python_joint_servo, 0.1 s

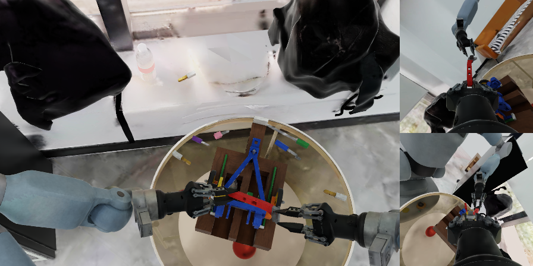R joints -139 -20 102 107 32 36 -48, 374 -80 317, -9 84 -53, 58 48 66, 30. L joints -46 -23 120 -124 -9 -16 -33, 397 39 271, 53 -84 -12, -57 -25 -78, 19. Camera 129 17 1232, 37 15 -92, 39 -92 0
right.servo_j([-2.422, -0.354, 1.780, 1.872, 0.552, 0.636, -0.838])
right.gripper.move(0.030)
left.servo_j([-0.797, -0.410, 2.100, -2.167, -0.154, -0.283, -0.576])
left.gripper.move(0.019)

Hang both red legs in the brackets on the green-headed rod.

right.servo_j([-2.391, -0.330, 1.783, 1.822, 0.614, 0.640, -0.912])
right.gripper.move(0.031)
left.gripper.move(0.000)
